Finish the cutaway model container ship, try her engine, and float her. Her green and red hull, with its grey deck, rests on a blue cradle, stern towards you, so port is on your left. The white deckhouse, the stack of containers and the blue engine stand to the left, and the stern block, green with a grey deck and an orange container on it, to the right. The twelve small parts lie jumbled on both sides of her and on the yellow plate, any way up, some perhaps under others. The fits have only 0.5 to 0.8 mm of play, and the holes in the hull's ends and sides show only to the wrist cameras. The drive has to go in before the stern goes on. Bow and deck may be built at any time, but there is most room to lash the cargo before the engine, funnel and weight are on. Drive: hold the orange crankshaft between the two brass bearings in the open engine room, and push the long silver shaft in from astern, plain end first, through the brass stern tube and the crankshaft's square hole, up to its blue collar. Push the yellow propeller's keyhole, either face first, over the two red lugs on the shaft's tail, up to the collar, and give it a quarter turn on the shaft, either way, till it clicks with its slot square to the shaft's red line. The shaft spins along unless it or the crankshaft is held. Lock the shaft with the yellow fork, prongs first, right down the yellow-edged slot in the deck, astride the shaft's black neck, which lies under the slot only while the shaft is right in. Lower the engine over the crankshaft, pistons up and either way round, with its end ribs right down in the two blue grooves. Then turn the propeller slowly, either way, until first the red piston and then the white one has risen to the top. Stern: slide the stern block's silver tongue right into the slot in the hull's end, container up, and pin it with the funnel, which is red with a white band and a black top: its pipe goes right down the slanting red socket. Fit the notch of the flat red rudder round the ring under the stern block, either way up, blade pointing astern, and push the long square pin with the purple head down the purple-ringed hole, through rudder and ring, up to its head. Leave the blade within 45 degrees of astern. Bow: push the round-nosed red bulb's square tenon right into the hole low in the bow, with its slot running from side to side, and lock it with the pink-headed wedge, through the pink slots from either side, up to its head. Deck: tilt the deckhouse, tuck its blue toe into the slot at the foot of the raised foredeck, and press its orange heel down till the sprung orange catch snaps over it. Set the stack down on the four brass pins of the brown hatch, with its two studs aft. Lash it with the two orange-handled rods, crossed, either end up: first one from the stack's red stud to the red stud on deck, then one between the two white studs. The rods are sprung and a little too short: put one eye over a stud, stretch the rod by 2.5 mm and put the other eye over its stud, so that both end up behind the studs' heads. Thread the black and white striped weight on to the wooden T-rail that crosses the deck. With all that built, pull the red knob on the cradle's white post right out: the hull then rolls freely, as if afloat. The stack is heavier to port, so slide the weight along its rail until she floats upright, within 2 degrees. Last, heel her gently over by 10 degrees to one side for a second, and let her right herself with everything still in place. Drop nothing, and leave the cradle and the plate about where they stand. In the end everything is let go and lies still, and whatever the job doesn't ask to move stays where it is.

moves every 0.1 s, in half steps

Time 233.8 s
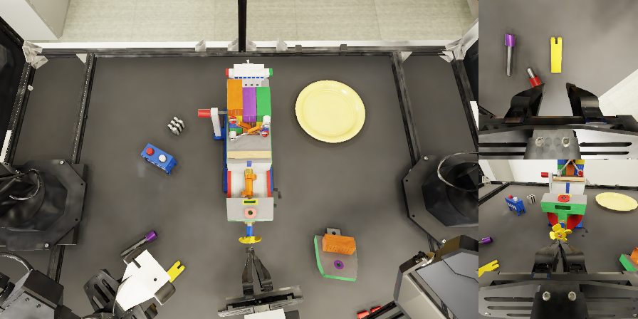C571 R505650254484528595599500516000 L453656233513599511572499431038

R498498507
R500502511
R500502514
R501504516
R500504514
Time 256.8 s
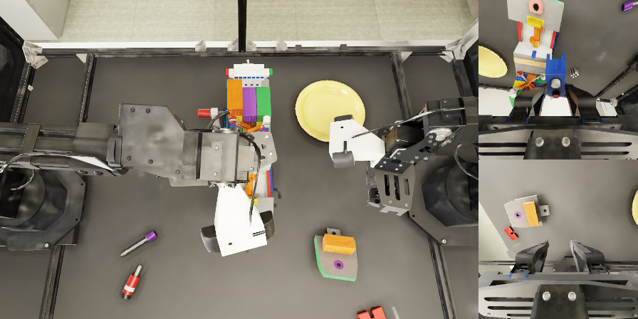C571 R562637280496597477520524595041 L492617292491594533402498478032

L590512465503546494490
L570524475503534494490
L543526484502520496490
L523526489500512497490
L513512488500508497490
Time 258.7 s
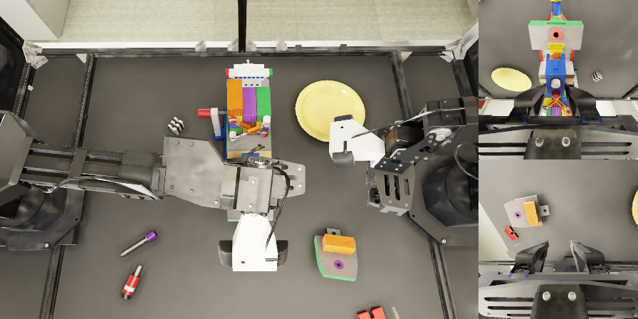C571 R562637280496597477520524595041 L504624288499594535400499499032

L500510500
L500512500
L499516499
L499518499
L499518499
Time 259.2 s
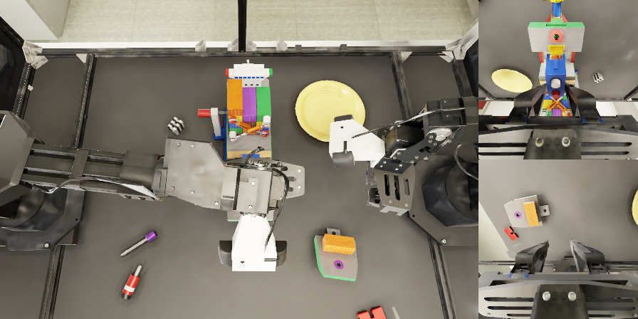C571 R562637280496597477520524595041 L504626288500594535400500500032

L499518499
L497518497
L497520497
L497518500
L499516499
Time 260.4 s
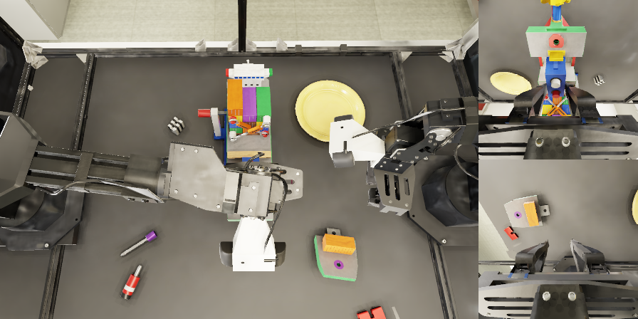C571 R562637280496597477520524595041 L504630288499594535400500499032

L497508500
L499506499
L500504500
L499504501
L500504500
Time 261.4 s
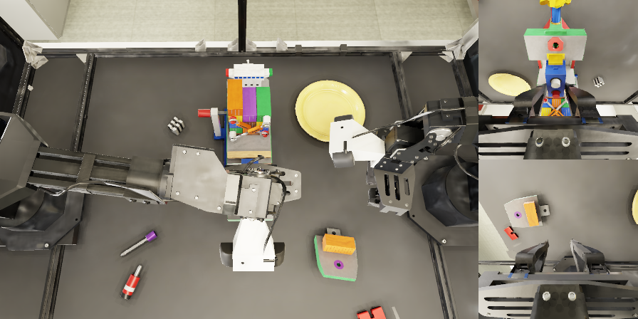C571 R562637280496597477520524595041 L504632288499594535400499499032

L499504499
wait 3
L499506499501502501490
L499512499
L499516499
L500514500
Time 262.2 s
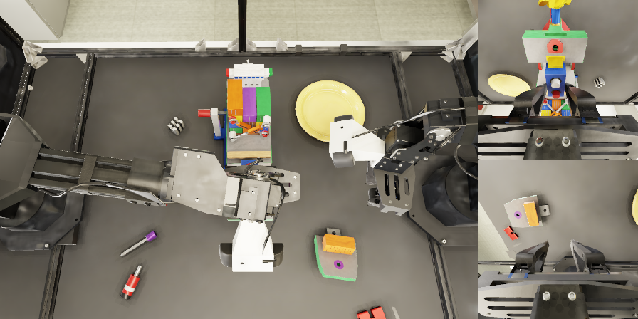C571 R562637280496597477520523595041 L504633288499593535400499499032

L500516500
L497516500
L497518500
L499516501
L499516501
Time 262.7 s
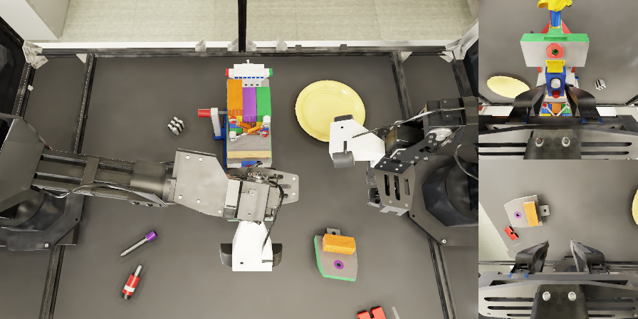C571 R562637280496597477520523595041 L504636288499593536400500499032

L500516500
L500512500
L500506500
L500504500
L500504500
hold
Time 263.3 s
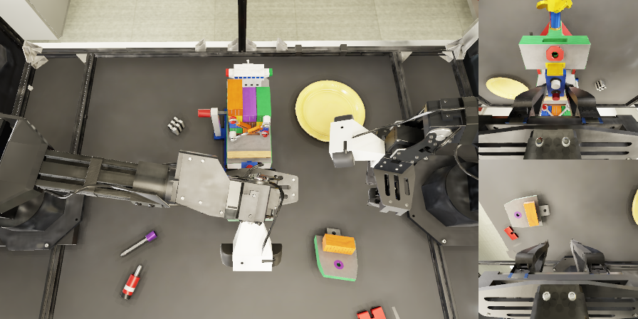C571 R562637280496597477520523595041 L504637288499593536400499499032

R500498500499500501460 L500500500500500500522
R500500500500500500460 L500498500500500500522
R500500500500500500473 L500498500500500500518
R500500500500500500493
L504478493500502497500
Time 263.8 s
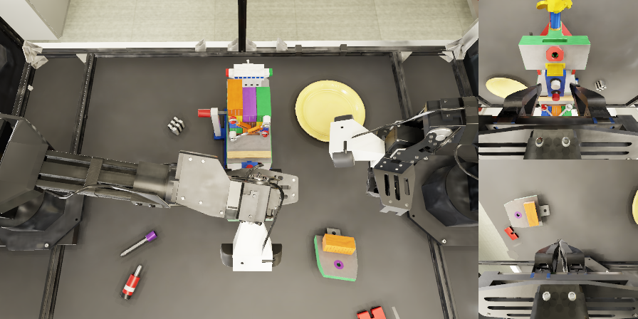C571 R562637280496597477521524595000 L503637288499593536400499499052

L508458485500504494500
L508442479499502493500
L506432478499502493500
R488500493508506506500 L484432468498482489500
R472502482517514512500 L466436458496464484500
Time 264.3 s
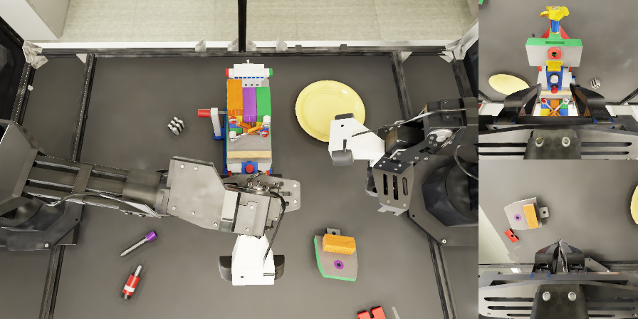C571 R561637280494598479525522595000 L502630283499593536400501493052

R446504468530524521500 L441454440492436474484
R426504462540532528500 L419474431491416467484
R410506456550540536500 L408490425490404463491
R398502453558544542500 L405500422489402461500
R391498448562546546500 L402510419487400460500
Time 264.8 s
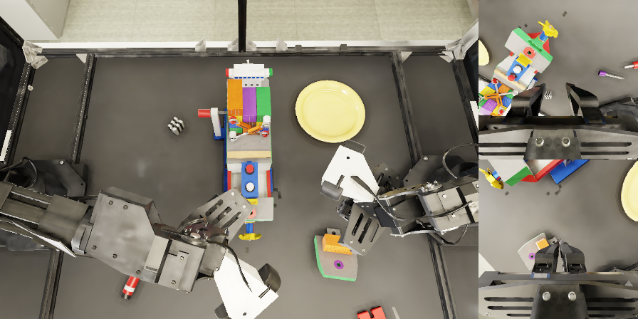C571 R545640271473595518557500582000 L484628267500595530432522430037

R391498445564544545500 L404518420489400461500
R391496448565546543500 L405524422489402461500
R394496448567548542500 L404530423490402463500
R397492448564550542500 L404536423490400463500
R406494449559550540500 L405540425490400463500
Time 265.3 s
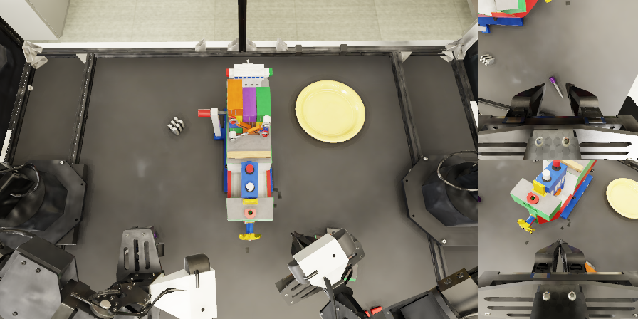C571 R523643260469564570587489548000 L462635248507596527515525404037

R417490455552544539500 L406550423491402464500
R428490458547540533500 L408558425493404466500
R440488474537534528500 L413560431495412469500
R448490488532530525500 L420560438495420472500
R463486504521520519500 L435558454498434477500
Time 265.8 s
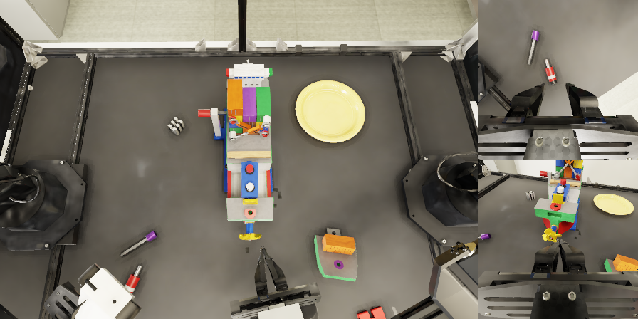C571 R509645254482534592598496521000 L443647232513595528580506440037

R475484518514514515500 L447556464499444482500
R487480518505508511500 L468550483500462489500
R490482510503504509500 L482546498502474493500
R493482501501500507500 L494530505503486497500
R493480501501500507500 L500516508503494500500
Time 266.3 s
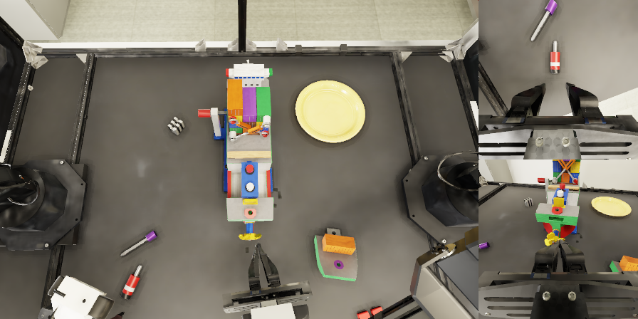C571 R508645256485530594599498516000 L437656227514595529592498462037

R494480500501500507500 L500506508
R494482500501500507500 L500506508
R496484501 L501504507
R499488501 L501504507
R497490500 L501504507
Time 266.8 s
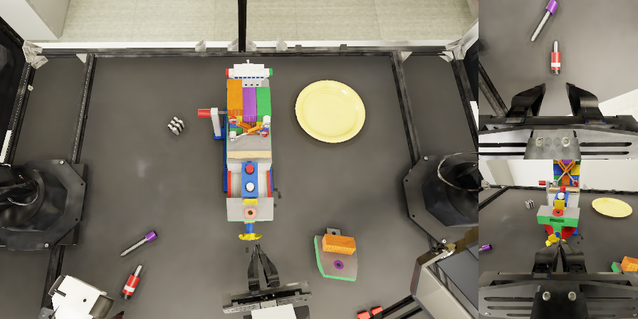C571 R507644256485529595599499516000 L437656228514595530592499462037

R499490501 L501502504
R499490501
R499490501
R500494500
hold
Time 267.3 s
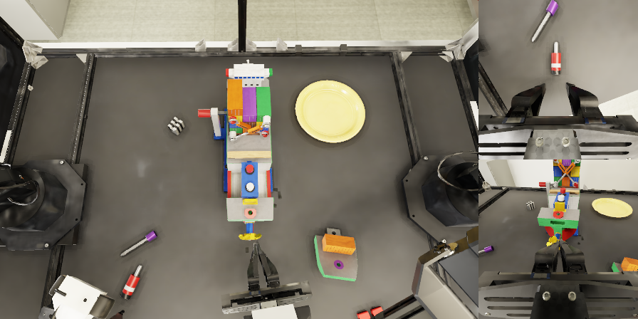C571 R507643256484529594599501516000 L437656228514594530592499462037

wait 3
R501502504
R500504508
R500506511
R500508514
R501506516
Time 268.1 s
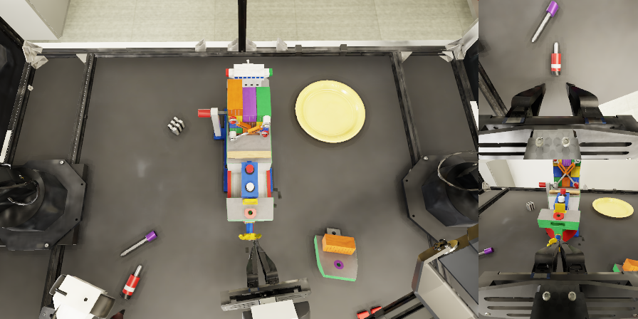C571 R506643258485529594599501516000 L437656228513594530593499462037

R501508516
R501508516
R501508516
R494506514
R490504512
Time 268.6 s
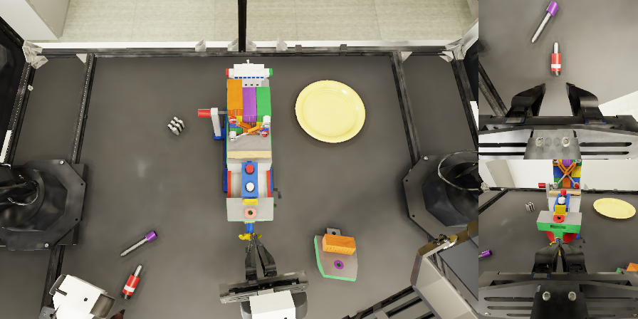C571 R506643261485529594599502516000 L437656228513594530593499462037

R487504507
R483504502
R483508499
R483514499
R483522499
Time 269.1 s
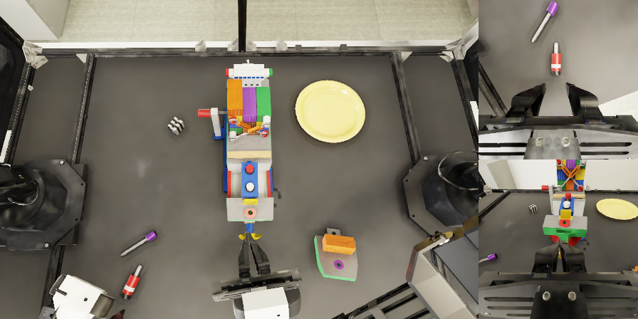C571 R502641261484530594599503516000 L437656228513594530593499462037

R484524498503500494500
R486526500503500494500
R486528500
R487530501
R487530501
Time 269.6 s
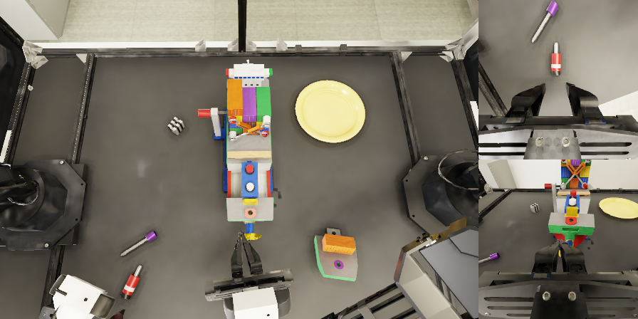C571 R499643261484530594599503515000 L437656228513594530593499462037

R492526500
R496522501
R497520500
R499520499
R499520501
R500518500
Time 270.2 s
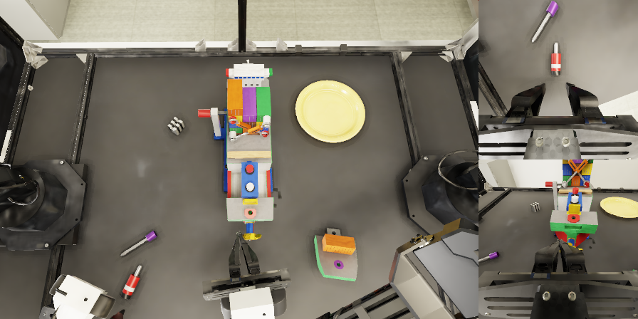C571 R499645261485529594599502516000 L437656228513594530593499462037

R500514500
R500510500
R499506499
hold
hold
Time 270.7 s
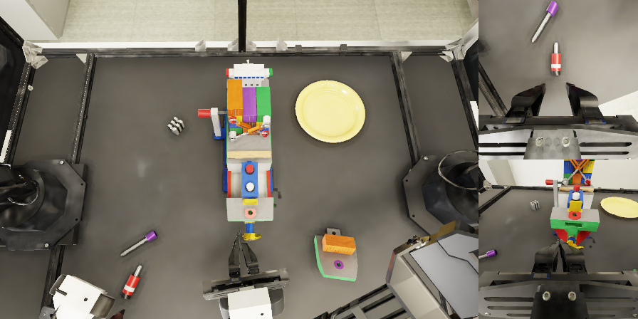C571 R499646261485529594599501516000 L437656228513594530593499462037

hold
R499506501
R496510498
R494512500
R494512500
R496512501
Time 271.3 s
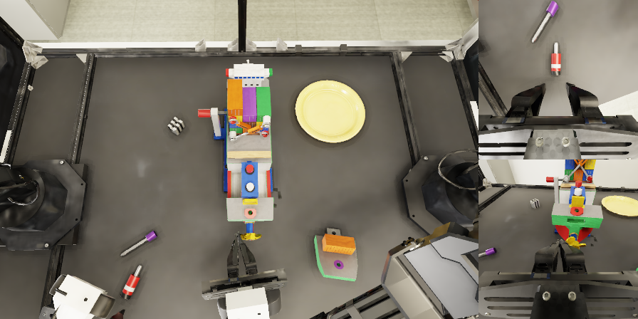C571 R498649261485529594599500516000 L437656228513594530593499462037

R497512500
R499514501
R500514500
R503514500
R504514502
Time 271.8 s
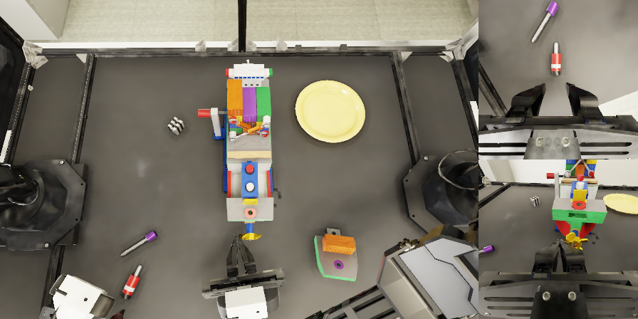C571 R497651261484529594599500516000 L437656228513594530593499462037

R507516502
R510516499
R513518502
R516516502
R517516501
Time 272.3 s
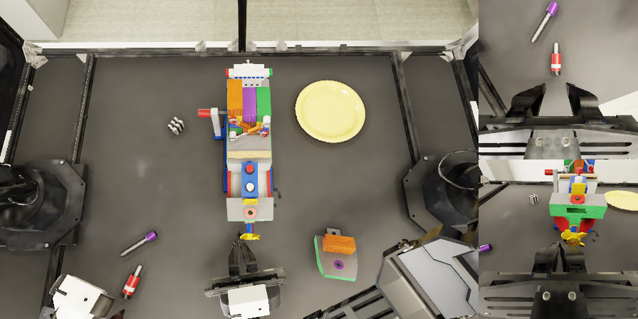C571 R498654262484529594599501516000 L437656228513594530593499462037

R518514499
R520512498
R521510499
R518504499
R513500499
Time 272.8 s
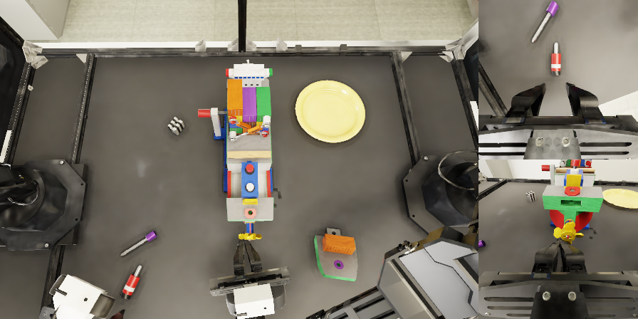C571 R501657262485529595599500516000 L437656228513594530593499462037

R509496497
R507496499
R506494495
R506494497
R504494496
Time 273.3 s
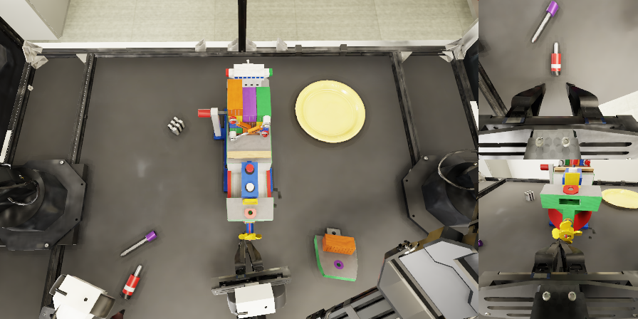C571 R501657262485529595599500515000 L437656228513594530593499462037

R503492497
R502490496
R500494497
R500496497
hold
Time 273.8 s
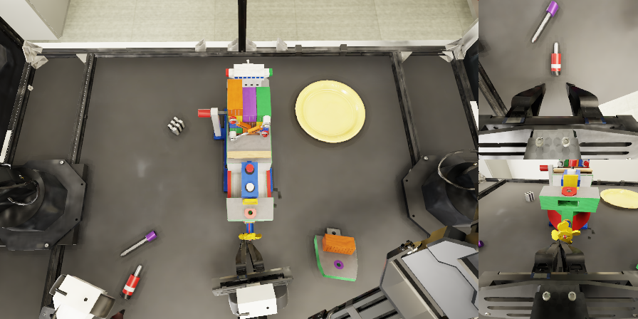C571 R502656262485529595599500516000 L437656228513594530593499462037

hold
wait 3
R506500500
R511504498
R514502500
R517504501
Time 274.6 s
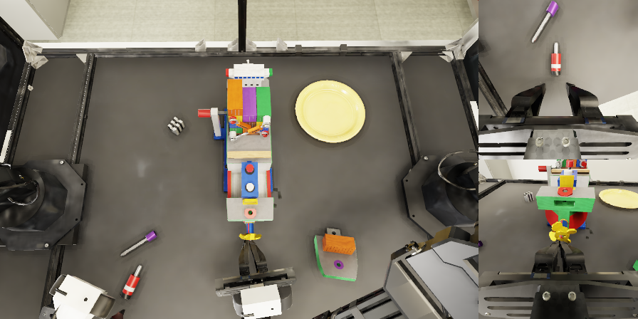C571 R503656262485529595599501516000 L437656228513594530593499462037

R517502501
R517500501
R517500501
R516500499
R516496499
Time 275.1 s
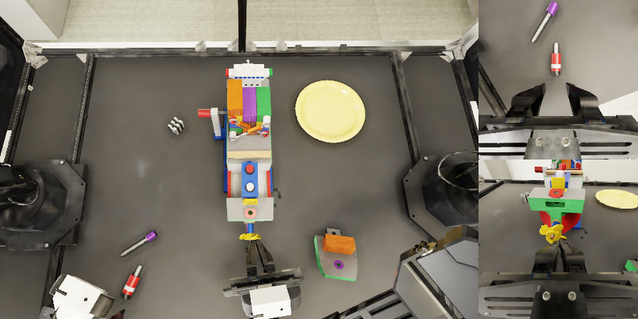C571 R507655261485529595599500516000 L437656228513594530593499462037

R514494500
R513492502
R511492500
R510490502
R510490502
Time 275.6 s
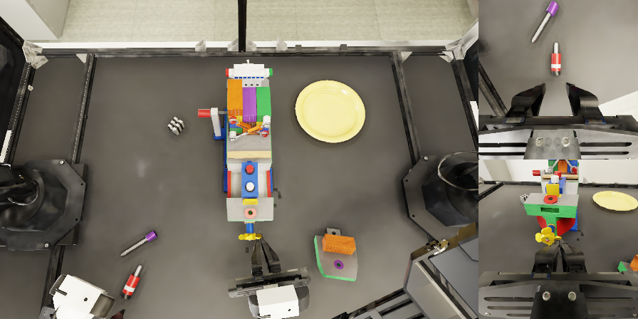C571 R509653262485529594599501516000 L437656228513594530593499462037

R508492500
R507490499
R506488497
R504488499
R501488499
